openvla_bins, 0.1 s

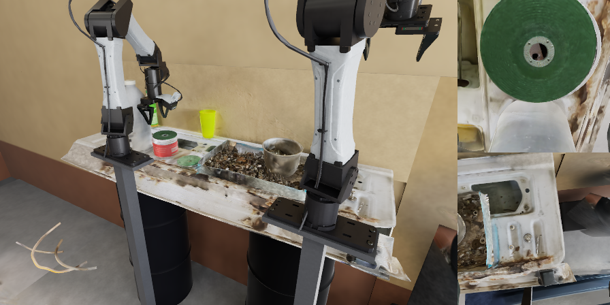R 364 -221 579, 28 64 72, 83 22 -52, 98. L -293 -142 1064, 0 91 42, -39 39 -84, 98. Camera 440, 0 -92 -40

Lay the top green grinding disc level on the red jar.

128 128 128 128 128 128 255 128 120 124 128 128 128 255
